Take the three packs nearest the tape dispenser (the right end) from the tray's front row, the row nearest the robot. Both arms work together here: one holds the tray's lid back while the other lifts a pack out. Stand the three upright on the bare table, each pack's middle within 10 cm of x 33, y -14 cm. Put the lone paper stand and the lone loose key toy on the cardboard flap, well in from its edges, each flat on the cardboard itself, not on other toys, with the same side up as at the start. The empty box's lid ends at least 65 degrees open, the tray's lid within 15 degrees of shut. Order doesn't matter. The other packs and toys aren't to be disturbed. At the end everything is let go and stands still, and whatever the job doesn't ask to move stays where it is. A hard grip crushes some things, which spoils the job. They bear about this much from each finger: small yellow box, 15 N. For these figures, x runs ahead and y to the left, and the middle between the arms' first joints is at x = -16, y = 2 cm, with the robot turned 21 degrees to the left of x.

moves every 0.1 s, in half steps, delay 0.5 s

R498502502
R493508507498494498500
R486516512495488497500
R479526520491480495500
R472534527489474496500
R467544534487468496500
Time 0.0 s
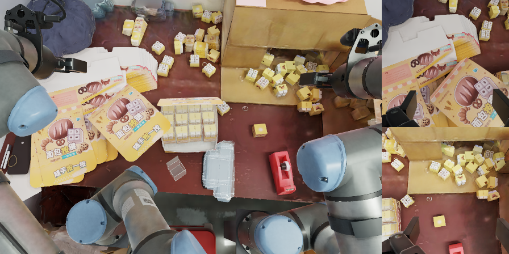C569 R586642333502587549600502492088 L422646344505589545600498494087

R462550539487462496500
R458558541487458496500
R454566542488452498500
R452574542488448498500
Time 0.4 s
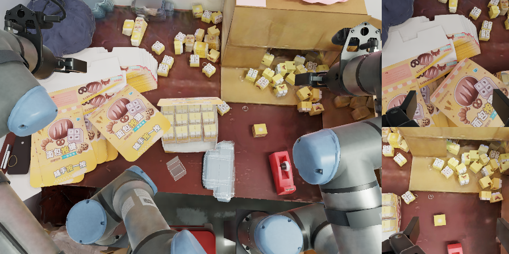C569 R584645336500589546600500501088 L422646344505589545600498494087

R450580543486446500500
R448584543486444502500
R448588541488442504500
R448588541491440508500
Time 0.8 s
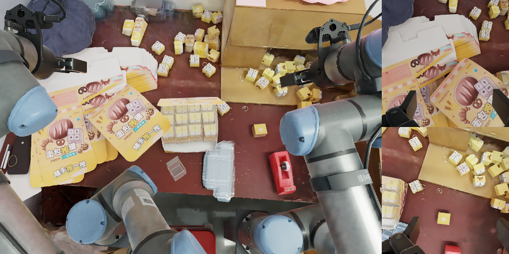C569 R577655343492592537597498525088 L422646344505589545600498494087

R449594537493440509500
R451598533494440513500
R452596530498440514500
R454596526499442516500
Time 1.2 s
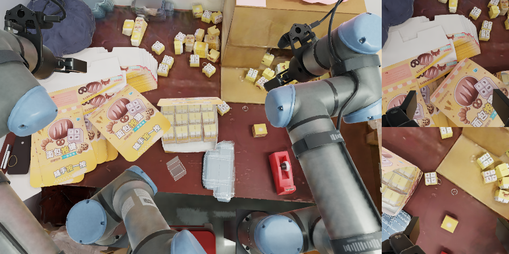C569 R568667349482595526585502553088 L422646344505589545600498494087

R457594521501444518500
R458594517502448522500
R462590514504450524500
R465586512506454523500
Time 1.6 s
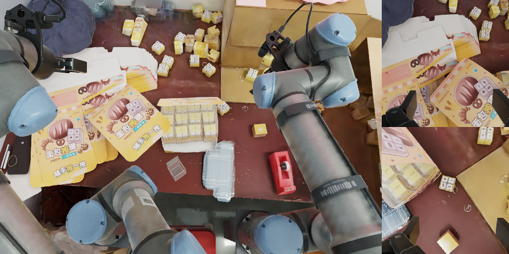C569 R558686357468594511555509583088 L422646344505589545600498494087

R469580509508458523500
R471574507508462523500
R474568504508466521500
R478560502510470521500
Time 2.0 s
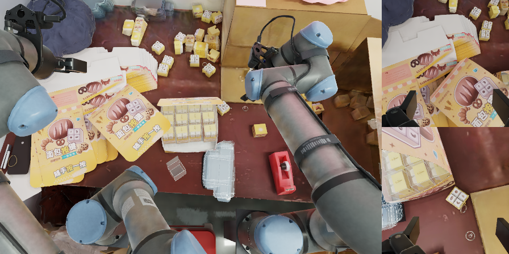C569 R550703361455589498522513597088 L422646344505589545600498494087

R482552503509476519500
R484544501509480517500
R488536500506484513500
R492526499506490509500
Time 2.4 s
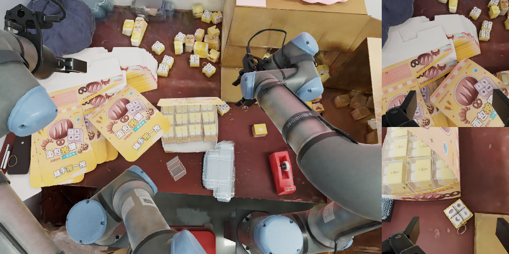C569 R544717362444582488494510599088 L422646344505589545600498494087

R496516499503494506500
R498508500
hold
hold
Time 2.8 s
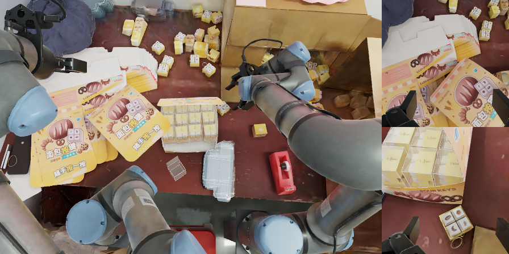C569 R540726362437576483478503597088 L422646344505589545600498494087

hold
hold
L510502500500506502500
L537506502505522507500
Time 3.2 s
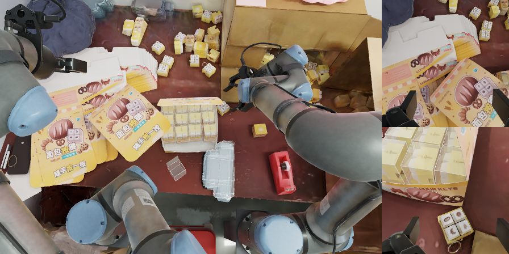C569 R539729362435574483474500596088 L422646344505589545600498494087

L576514504511544516500
L616522501516566524500
L647528492521582529500
L666532476526594532500
L674534461530600536500
L673536445532602535500
L665536432534598533500
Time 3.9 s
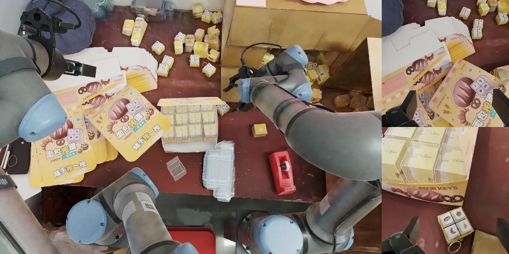C569 R539729362435574482474500597088 L431647344507587548597505477087

L648532425533588529500
L622528427533576525500
L591520438525558518500
L556514458516538512500
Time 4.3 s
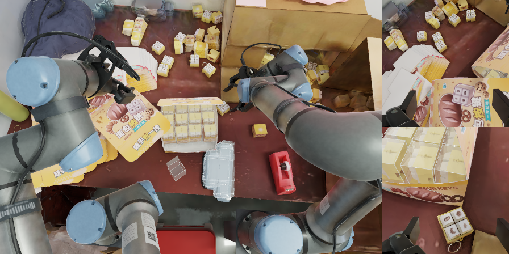C569 R539729362435574482474500597088 L460653340520582554566530431087

L525506480507516505500
L505502495
hold
hold
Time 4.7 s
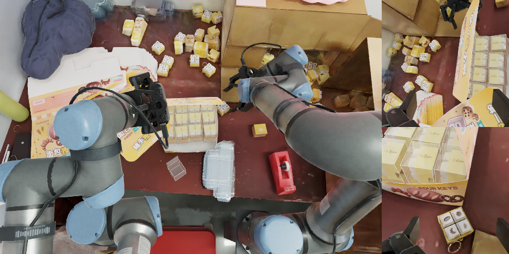C569 R539729362435574482474500597088 L483658328534576556520552417087

hold
R498508498500486500471 L505508505500500500460
R493518497500474500471 L510516511500500500460
R493516497500476500472 L508516509500500500460
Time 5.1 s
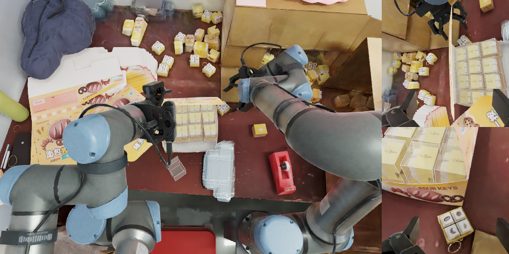C569 R539729362435574482474500597088 L490660323539574555504558419087

R491516497500478500487 L508514509500500500460
R491516497500476500500 L508514511500498500472
R491516497500474500500 L508516511498498500479
R493516497500478500500 L508516509498500500491
R495514497500480500500 L506514509
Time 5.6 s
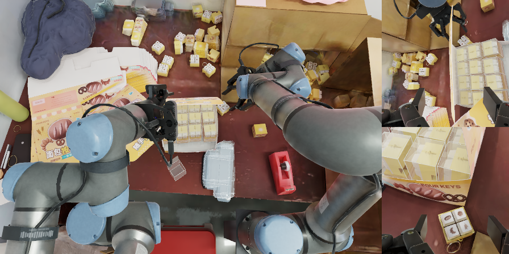C569 R539730362437574477465500594065 L491661324539574555504559419062

R494516499500480500500 L508514511
R496512499500486500500 L505512507
R496512499500492500500 L505510505
R498512498 L505510505
